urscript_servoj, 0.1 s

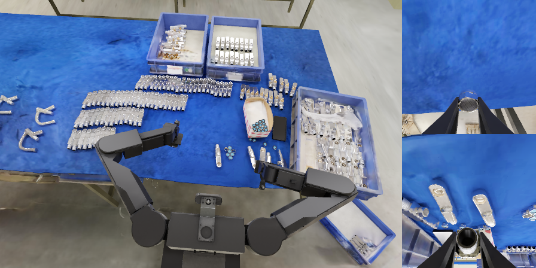R joints -94 60 108 -131 47 75 -11, 375 -291 108, 46 -8 -89, 16 99 0, 28. L joints 97 -39 -107 99 110 49 -69, 462 200 127, 0 0 -100, -15 -99 0, 22. Camera -111 19 1220, 52 3 -86, 7 -100 1
servoj([-1.6442, 1.0424, 1.8774, -2.2839, 0.8234, 1.3059, -0.1915]) # right
rq_move(184) # right
servoj([1.6959, -0.6773, -1.8759, 1.7341, 1.9229, 0.8587, -1.2009]) # left
rq_move(198) # left

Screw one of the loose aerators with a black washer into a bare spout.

servoj([-1.6624, 0.8610, 1.7357, -2.3327, 0.6146, 1.4404, -0.0687]) # right
rq_move(211) # right
servoj([1.6956, -0.6747, -1.8819, 1.7323, 1.9234, 0.8551, -1.2033]) # left
rq_move(225) # left
